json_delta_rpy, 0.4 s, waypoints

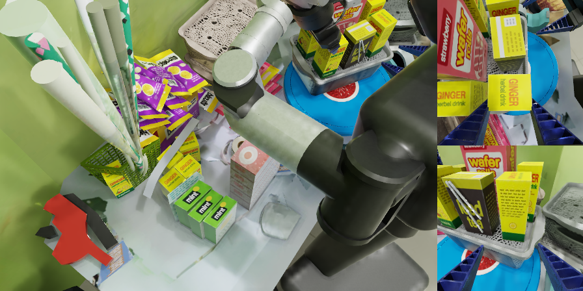R 218 -322 160, 96 8 -26, 8 -100 0, 84. L 332 -152 233, -15 -52 -84, -96 28 0, 56. Camera -19 517 1014, 35 -29 -89, -64 -77 0

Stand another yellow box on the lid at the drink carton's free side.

{"right": {"position": {"x": 0.0, "y": 0.2, "z": -0.1}, "rotation": {"roll": 0.0, "pitch": -0.1, "yaw": -0.1}}, "left": {"position": {"x": 5.2, "y": 16.6, "z": 14.3}, "rotation": {"roll": 0.0, "pitch": 0.0, "yaw": -0.1}, "grip": 0.68}}
